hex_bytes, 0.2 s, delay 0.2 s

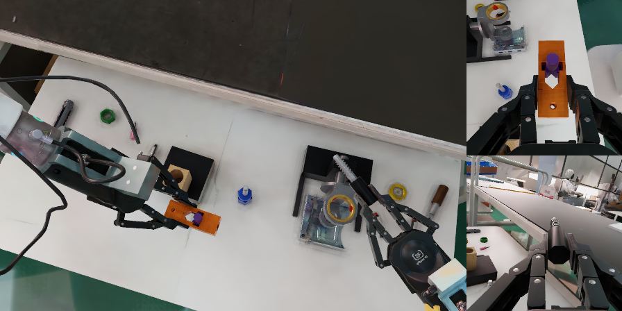R 226 615 158, -58 -9 81, 81 -23 55, 22. L -81 628 128, 68 69 -23, -33 1 -94, 32. Camera 931, 0 94 35, 100 0 0

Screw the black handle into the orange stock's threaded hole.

82372382B8C38097E6FFF800800800800800800FFF
